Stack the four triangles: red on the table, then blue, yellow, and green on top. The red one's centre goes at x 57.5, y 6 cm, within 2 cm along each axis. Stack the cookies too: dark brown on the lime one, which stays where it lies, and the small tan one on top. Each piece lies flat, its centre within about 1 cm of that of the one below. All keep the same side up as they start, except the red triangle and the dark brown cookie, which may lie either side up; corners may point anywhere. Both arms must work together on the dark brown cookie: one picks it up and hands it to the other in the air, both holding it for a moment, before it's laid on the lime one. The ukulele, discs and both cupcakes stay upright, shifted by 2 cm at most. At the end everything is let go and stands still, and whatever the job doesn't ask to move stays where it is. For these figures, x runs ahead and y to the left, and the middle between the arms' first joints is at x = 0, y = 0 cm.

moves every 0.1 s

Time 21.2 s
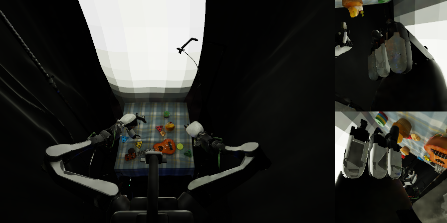C556 R543763377459591499547520414093 L462750381584551480527494596094

R494496505498499499484 L492503499501499504486
R488493510496498498484 L483506498501498508486
R480487517494498496473 L474509495502498511476
R477484522493498495480 L465511494502497514483
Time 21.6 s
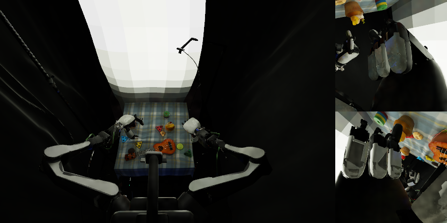C556 R538759381463593493549513414071 L457753380578560482526494596075

R480489516494498497487 L472508496501497511489
R479490516493497496480 L474507496501497510483
R476489518491497493483 L473509495502498512486
R471485523492497494489 L471510494501498513490
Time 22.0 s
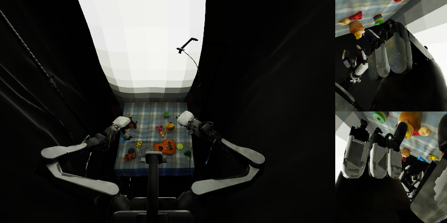C556 R531754388470594483552501414049 L447756379568572486524496597057

R467487521491497493500 L470509495501497512500
R466490520489498492500 L470509495502497512500
R463489522490497491500 L470510495502498513500
R460493521490498490500 L469511495501498514500
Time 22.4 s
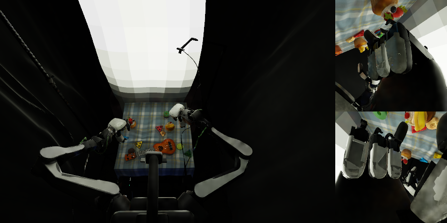C556 R520750396480593469552484416048 L436760377555583490522497598056

R461497517491499489500 L471511496501498513500
R464499514492499490500 L475509497501498511500
R474500509495499494500 L484506498501499507500
R479502506496499495500 L489506498500499506500
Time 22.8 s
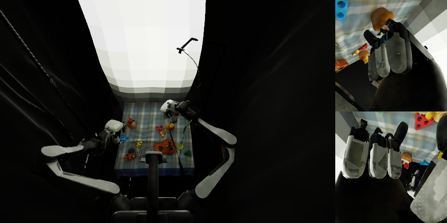C556 R510749400491592461550470419048 L428764376544589492520499598056

R483505504496500495500 L490508499500499506500
R485506504497500495500 L492508500500499505500
R485505502498500497500 L493507500500500504500
R487504501498500497500 L495506500500500504500
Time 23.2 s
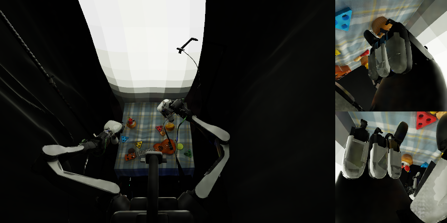C556 R505751402495590458548465420048 L425766376538592493519500598056

R491504501498500497500 L495506500500500503500
R494505501 L498506500
R495507500 L499508500
R497509500 L499509501
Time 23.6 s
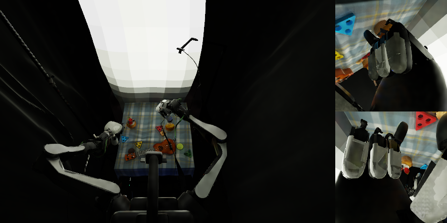C556 R504752402497590456547462420048 L424768375537593493519500598056

R498506500 L499506501
R498503501 L498503501
R498501501 L498501502
L498500502
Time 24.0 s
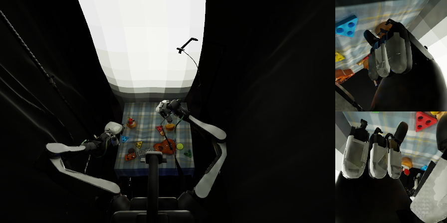C556 R504754402497590456547462420048 L425769375537593493519500598056

L498500502
L498500501
hold
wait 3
R495505497
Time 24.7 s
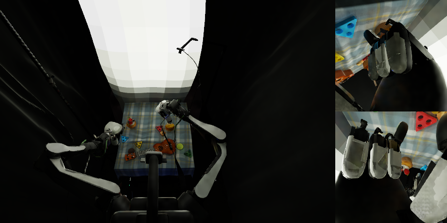C556 R503754402497590456547462420048 L424769376537593493519500598056

R489511494
R485514491
R483514490
R482513490500499500500
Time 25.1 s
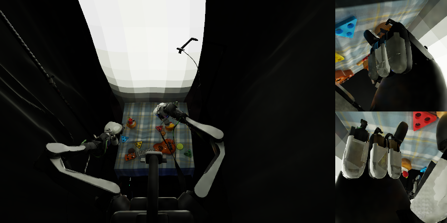C556 R500758400497590456546462419048 L424769376537593493519500598056

R483514491
R483514490500500500500
R483514490
R483514490
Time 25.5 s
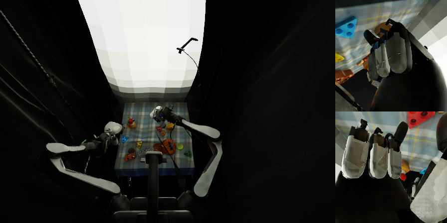C556 R494764397496590456544462419048 L424769376537593493519500598056

R483514490
R489512493
R494510496
R498510499
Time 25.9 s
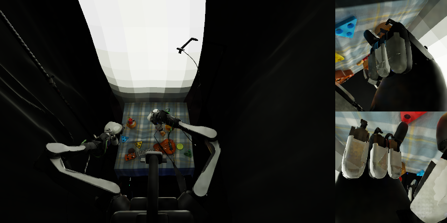C556 R489769394497590456546462419048 L424769376537593493519500598056

R500512500
R501511501
R500508500
R500507499
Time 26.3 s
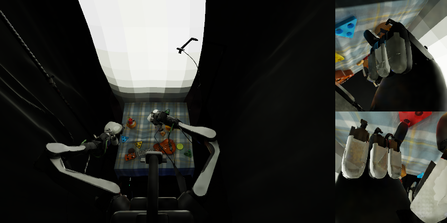C556 R489771395496590457546463419048 L424769376537593493519500598056

R501507498
R498506496
R496506494
R492506490
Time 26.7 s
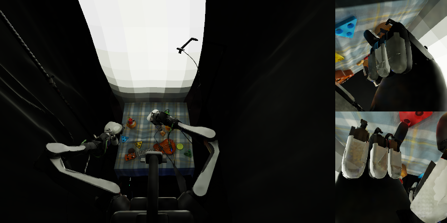C556 R488771396496591458545465418047 L424769376537593493519500598056

R488506487
R484506485
R481506482
R480506481
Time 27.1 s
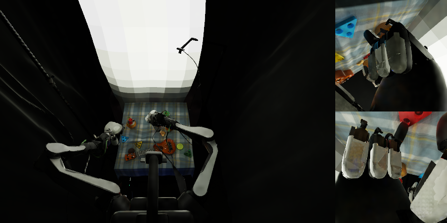C556 R485771394496591460545465417047 L424769376537593493519500598056

R481506481497499500500
R483506482
R485506483497499500500
R489505485497499501500
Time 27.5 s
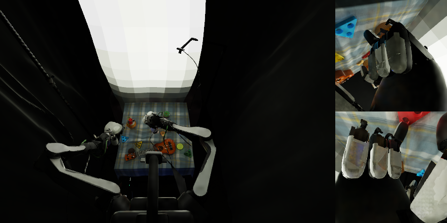C556 R480771392497592460545465417047 L424769376537593493519500598056

R494505488497499501500
R497500490497500500500
R498494492
R498488493
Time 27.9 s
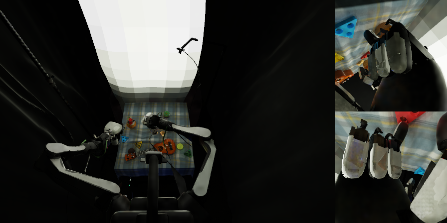C556 R479771389496590457544463419047 L424769376537593493519500598056

R499483497
R504483498503503502500
R509487497506506504500
R519492496509509505505
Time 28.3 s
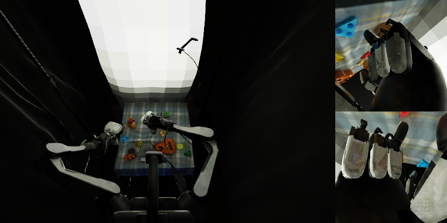C556 R479765388489592462541469414047 L424769376537593493519500598056

R523494495510511506505
R526496493511511506508
R527496493511510507507
R526497492510510506509
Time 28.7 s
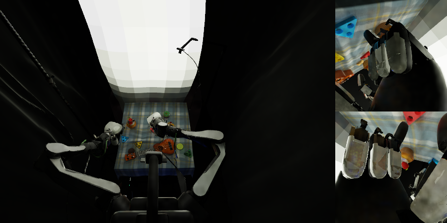C556 R486763387476594477531485406049 L424769376537593493519500598056

R525497493509510505508
R519498495507507503507
R515498495505505503505
R512498496504504503505
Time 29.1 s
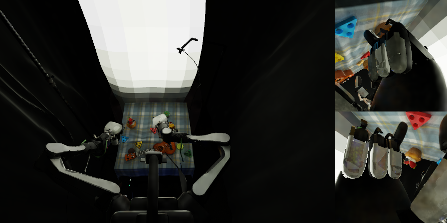C556 R492763385467594489521496402052 L424769376537593493519500598056

R512498497503504502500
R511499498503504502500
R507502498502502501500
R504505498
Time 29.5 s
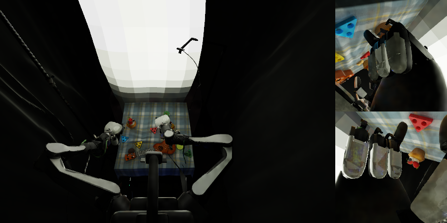C556 R496763384465593494516500401053 L424769376537593493519500598056

R501507499
R500504500
hold
hold
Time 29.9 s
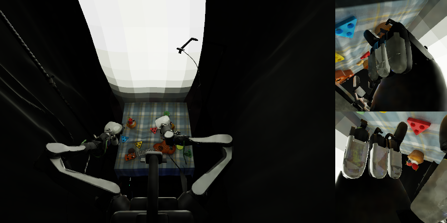C556 R496764384465593494516500401053 L424769376537593493519500598056

hold
R496495508500498500500
R493489516500496500500
R494493514
R497501507
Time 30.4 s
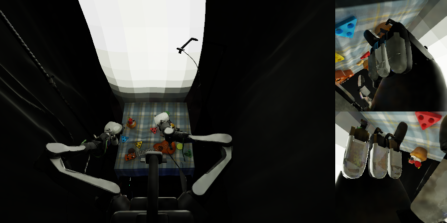C556 R495762388465594494520501402053 L424769376537593493519500598056

R499509500
R499506499
R499502500
hold
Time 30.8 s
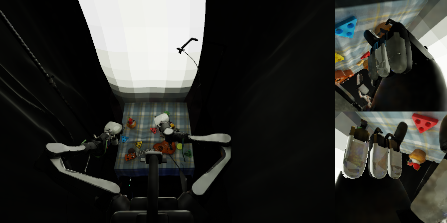C556 R494764388465593493520500402053 L424769376537593493519500598056

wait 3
R495504502
R489508504
R485510505
R483511505
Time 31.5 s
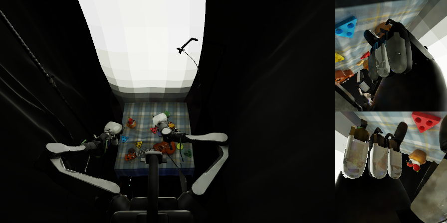C556 R491766390465593493520500402053 L424769376537593493519500598056

R483511506
R483511506
R484511506
R484511505
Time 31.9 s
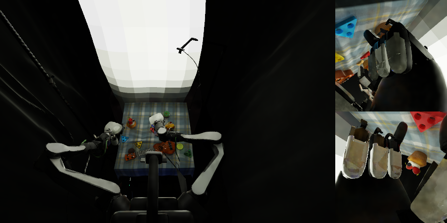C556 R485770392465593494519501402053 L424769376537593493519500598056

R489507503
R490506502
R491506503
R491507503
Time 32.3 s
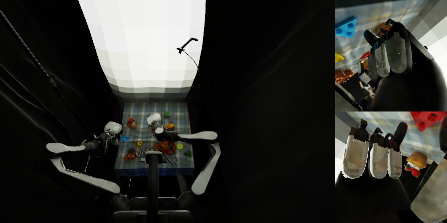C556 R481772394465593494520500402053 L424769376537593493519500598056

R493505502
R496506500
R499507500
R501508499
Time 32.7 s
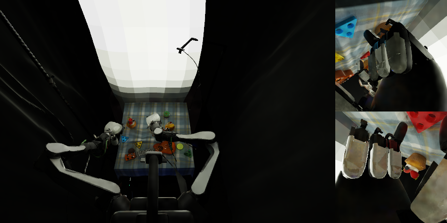C556 R480774394465593493520501402053 L424769376537593493519500598056

R501507500
R500507500
R500505500500500500469
R500503499499500500469
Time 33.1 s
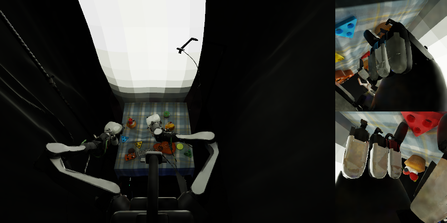C556 R480776394465593494520501402046 L424769376537593493519500598056

R500503499499500500478
R500502499499500500486
R501502499499500500486
R501502499499500500486
R501502499
R501501499
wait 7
R500495499
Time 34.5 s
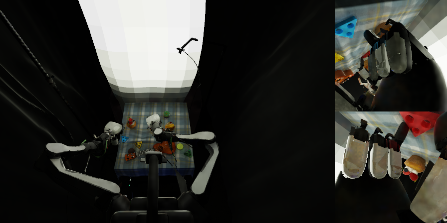C556 R480776394465593493520500402043 L424769376537593493519500598056

R500490499
R497486506501504500490
R494482514502507500490
R492482524503511499490
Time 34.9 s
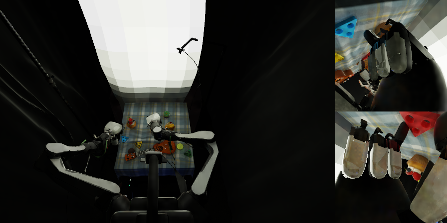C556 R480774395465593492513497401043 L424769376537593493519500598056

R489484530503514500490
R489487533503516500490
R489488533503517500490
R491491522503510500490
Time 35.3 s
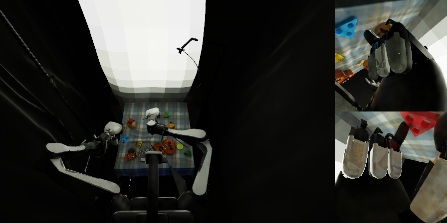C556 R478771404464593499495497400043 L424769376537593493519500598056

R492491520503509500490
R493491520503510500490
R494491521503510499490
R494491515503506500490
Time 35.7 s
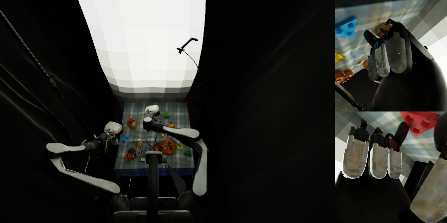C556 R476770410465593505483498402043 L424769376537593493519500598056

R494492513502505500490
R496493513502506500490
R497493514502506499490
R497492512503505499490
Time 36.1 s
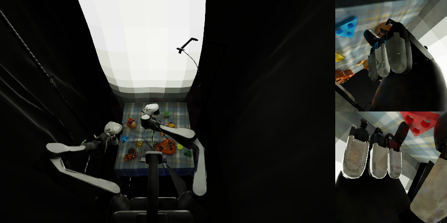C556 R475770414465593507476498403043 L424769376537593493519500598056

R497496508503503500490
R498499505
R499501505
R500499505
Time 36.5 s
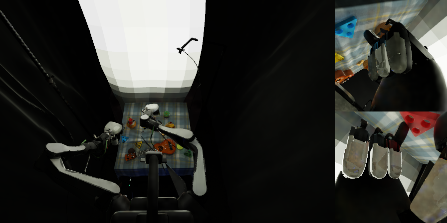C556 R474772414465593508473498404043 L424769376537593493519500598056

R500496505
R499493505
R499493505
R499493505
R499493505
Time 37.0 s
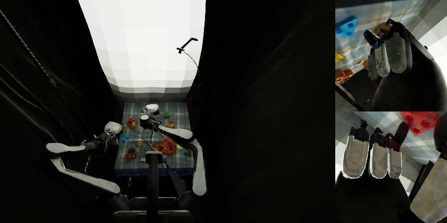C556 R474772415465593509473499404043 L424769376537593493519500598056

R499495503
R500496502
hold
hold
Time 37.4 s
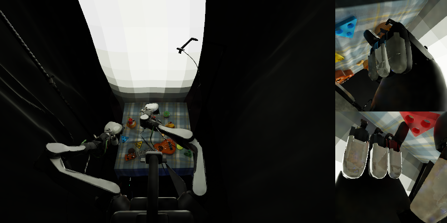C556 R474771415465593509473500404043 L424769376537593493519500598056

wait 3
R498504503
R497506506
R496507506
R496508505
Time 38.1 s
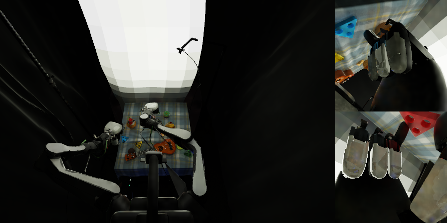C556 R473772418465593510472500404043 L424769376537593493519500598056

R497506503
R498507501
R499508499
R500508499
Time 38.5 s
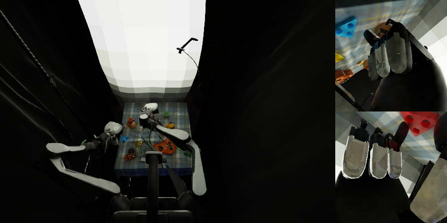C556 R473774418465593510473500404043 L424769376537593493519500598056

R500507499
R500503500500500500522
R500502500500500500522
R500502499500500500515
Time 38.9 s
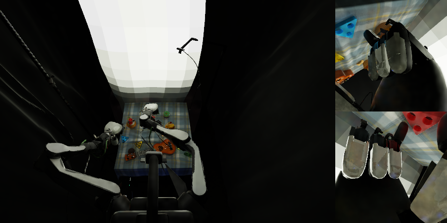C556 R473775418465593510473500404050 L424769376537593493519500598056

R500501499500500500510
R500501499499500499507
R500501499499500500505
R499501499500500500505
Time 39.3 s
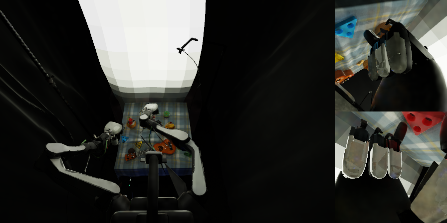C556 R473775418466593510472500404054 L424769376537593493519500598056

hold
hold
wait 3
R500491500 L506506502500501501500
R500481500 L511512503
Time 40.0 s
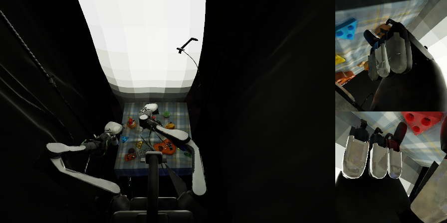C556 R472774418466594509473500404055 L424770376534594493519500598055

R505476492501496499500 L518516503500502500500
R512474486502493498500 L521517502500503499500
R520482476501492497500 L515514501
R524488471501492497500 L508511501
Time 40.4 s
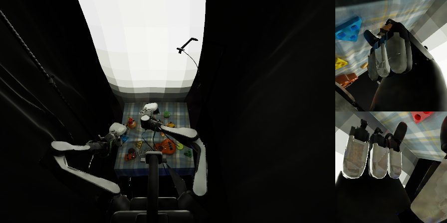C556 R475766411467594508482502402055 L429775377535593493522500598055

R526490468501491497500 L502509501
R518494478500494498500 L500506500
R519494479500494497500 L501504499
R522493476501493497500 L501503500
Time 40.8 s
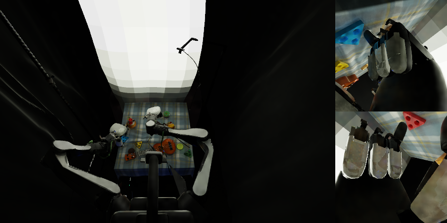C556 R482763402470595506492504400055 L429777377535593493521500598055

R524493468501491497500 L501504500
R519496479501495498500 L501503500
R520496479501495497500 L501503500499501500470
R523495476501493497500 L501503500499501500470
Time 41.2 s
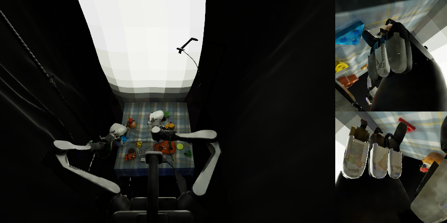C556 R489762392473596505501505400055 L429777377535593493521500598046

R526495469501492497500 L502502500500500500478
R520497480501495498500 L502503498500500500483
R521497481501495497500 L502503498499501500483
R525497478501494496500 L502503497499501500484
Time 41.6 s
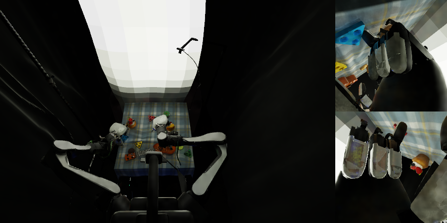C556 R496761384477597504510506401055 L429777378535593494521498598044

R529498472501493496500 L502503497
R521499481500496498500 L502503497
R523500483500496498500 L501503498
R527500481501494497500 L501502498
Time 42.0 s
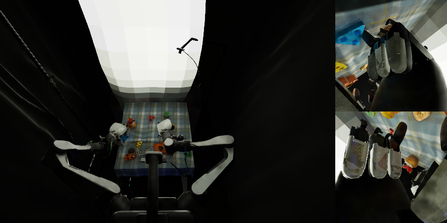C556 R504761376480598503518507402055 L429777378535593494521498598044

R533501475501493496500 L501502498
R524501483500496497500 L501502498
R524502484501497497500 L501502498
R527503482501495496500 L501502498
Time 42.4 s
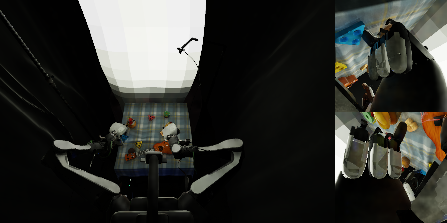C556 R513762369484599503525507403055 L429777378535593494521498598044

R534506476500494495500 L501502498
R526503485500497497500 L501502498
R526503487500497496500 L501502498
R528504484501495496500 L501502498
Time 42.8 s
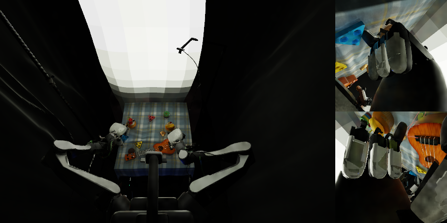C556 R521763363488599503531507405055 L429777378535593494521498598044

R534507479500494494500 L501502498
R527504486500497495500 L501502498
R527503488500497495500 L500502499
R529503486500495495500 L501502499
